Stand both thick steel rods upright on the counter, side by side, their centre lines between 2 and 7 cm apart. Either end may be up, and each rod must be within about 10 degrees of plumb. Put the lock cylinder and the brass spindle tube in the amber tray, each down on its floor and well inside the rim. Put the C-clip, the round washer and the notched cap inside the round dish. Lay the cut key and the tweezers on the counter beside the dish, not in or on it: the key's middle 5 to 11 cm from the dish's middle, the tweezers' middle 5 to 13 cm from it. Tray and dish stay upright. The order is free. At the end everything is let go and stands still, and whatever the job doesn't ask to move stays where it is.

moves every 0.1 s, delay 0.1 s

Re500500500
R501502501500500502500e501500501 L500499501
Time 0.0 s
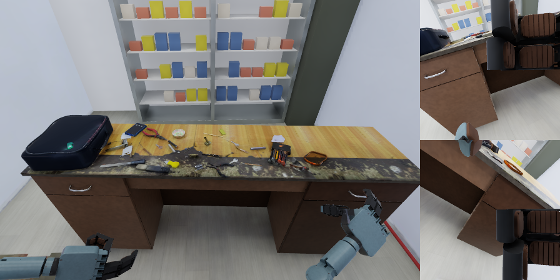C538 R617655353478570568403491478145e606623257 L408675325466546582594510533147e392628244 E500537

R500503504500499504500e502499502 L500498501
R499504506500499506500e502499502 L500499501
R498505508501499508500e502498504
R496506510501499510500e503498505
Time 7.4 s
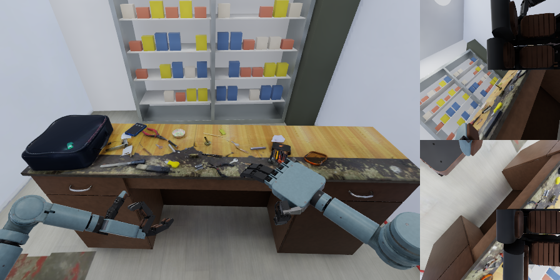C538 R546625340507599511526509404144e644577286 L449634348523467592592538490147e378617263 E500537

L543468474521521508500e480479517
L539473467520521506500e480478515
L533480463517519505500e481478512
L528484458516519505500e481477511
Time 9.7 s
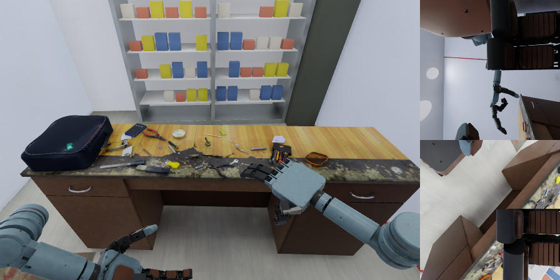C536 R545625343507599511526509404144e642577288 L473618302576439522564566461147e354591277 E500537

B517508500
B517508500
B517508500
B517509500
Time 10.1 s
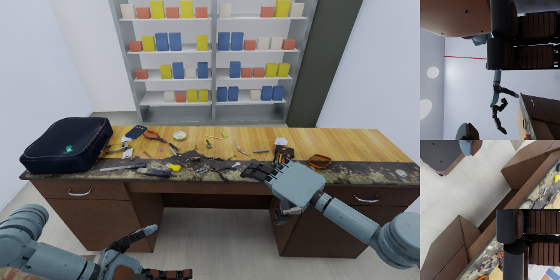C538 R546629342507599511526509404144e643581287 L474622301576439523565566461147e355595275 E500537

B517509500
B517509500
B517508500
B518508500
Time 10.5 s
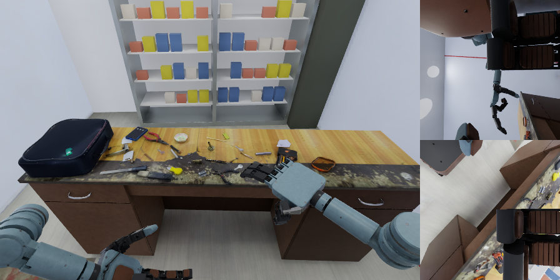C537 R545623340507599511527509404144e643575286 L474616298576439523565566461147e355589272 E500537

B518508500
B518508500
B517508500
B517508500
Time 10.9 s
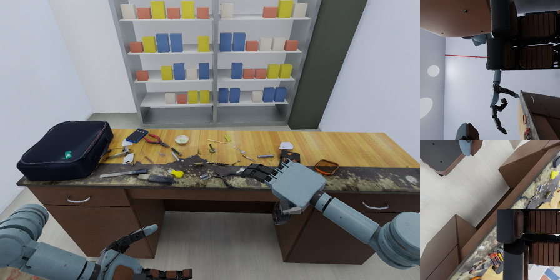C537 R544626344507599511526509404144e642578289 L473618302576439523565566461147e354592276 E500537

B517508500
B517509500
B517509500
B517509500
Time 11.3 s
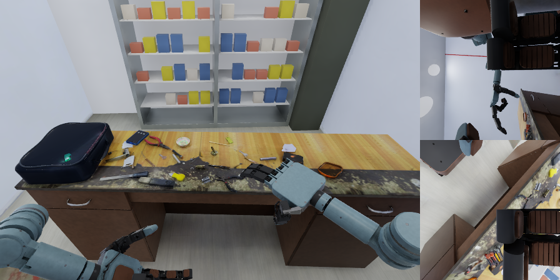C537 R546628344507599511526509404144e644580289 L475620302576439523565566461147e356593277 E500537

B517508500
B517508500
B517508500
B517508500
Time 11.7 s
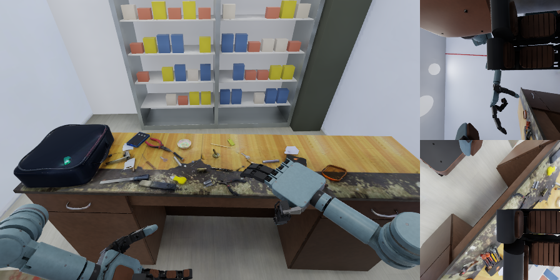C538 R544628342507599511526509404144e641580287 L473620300576439523565566461147e354593275 E500537

B518508500
B518508500
B518509500
B517509500
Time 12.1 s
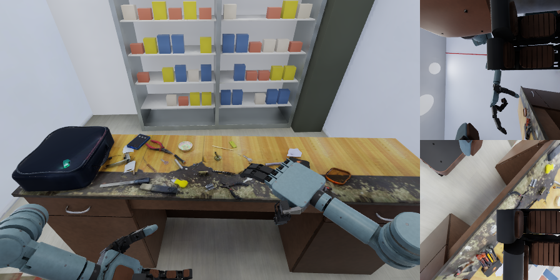C537 R545627342507599511526509404144e643579287 L474619300576439523565566461147e356593274 E500537

B517509500
B517508500
B517508500
B517508500
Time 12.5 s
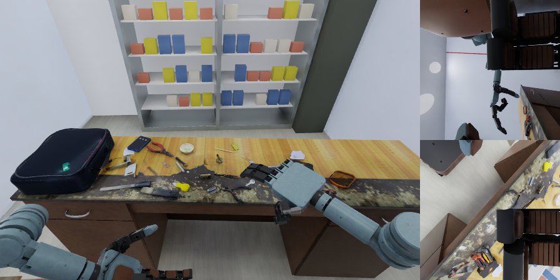C539 R549629343507599511526509404144e647581288 L478621301576439523565566461147e359595276 E500537

B517508500
B517508500
B517508499
B517509500
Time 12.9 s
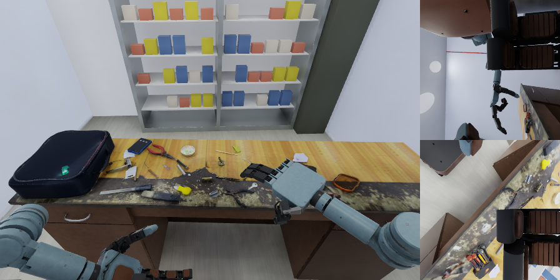C538 R545627342507599511526509404144e643579287 L474619300576439523565566461147e355592274 E500537

B517509500
B517509500
B518508500
B518508500
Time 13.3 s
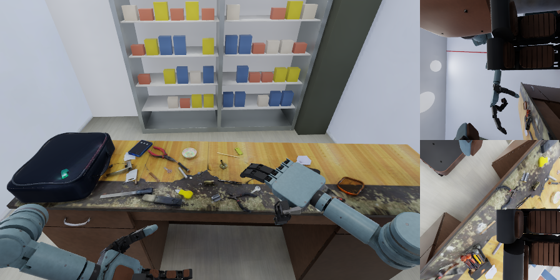C537 R548626346507599511526509404144e646578291 L477618305576439522564566461147e358592280 E500537

B518508500
B517508500
B517508500
B517508500
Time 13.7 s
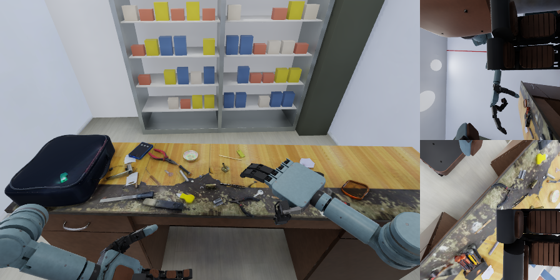C537 R546630343507599511526509404144e644582289 L475622301576439523565566461147e356595276 E500537

B517508500
B517509500
B517509499
B517509500
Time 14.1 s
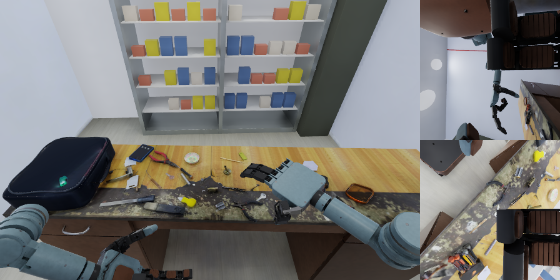C537 R545626343507599511527509404144e643578289 L474619301576439523565566462147e355592274 E500537

B518508500
B518508500
B518508500
B517508500
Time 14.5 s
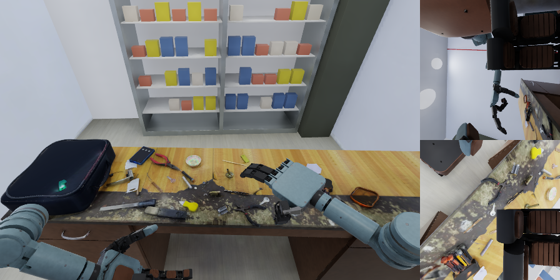C538 R546629343507599511526509404144e644581288 L475622302576439522564566461147e356595278 E500537

B517508500
B517508500
B517509500
B517509500
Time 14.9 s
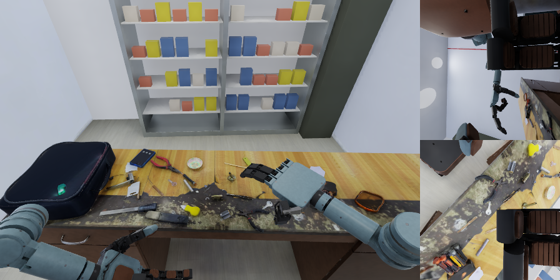C537 R545627344507599511525509404144e642579288 L474620303576439522564566461147e354593279 E500537

B517509500
B517508500
B517508500
B517508500
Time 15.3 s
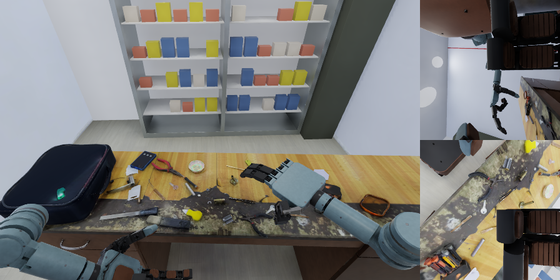C537 R546626344507599511526509404144e643578289 L474619303576439523565566461147e355592277 E500537

B517508500
B518508500
B518508500
B518509500
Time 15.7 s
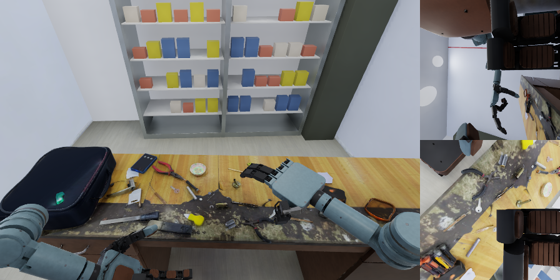C537 R544626342507599511526509404144e641578287 L473618300576439523565566461147e354591275 E500537

B517509500
B517509499
B517508500
B517508500
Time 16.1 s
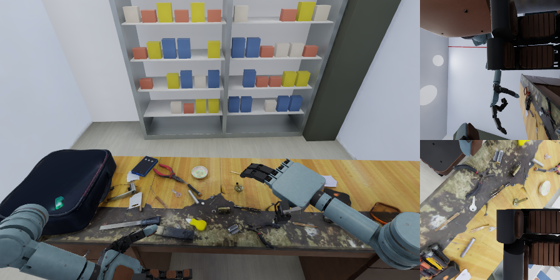C538 R543628341507599511527509404144e642580287 L473620299576439523565566461147e354593273 E500537

B517508500
B517508500
B517508500
B517508500
